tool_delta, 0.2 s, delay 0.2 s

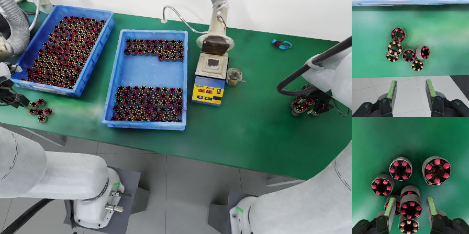R 601 794 403, -1 100 -2, 49 -2 -87, 55. L -645 707 363, 1 100 0, 98 -1 -18, 53. Camera 831, 0 91 40, 100 0 0

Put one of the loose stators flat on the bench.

R502499503501501499500 L500500500500500500499
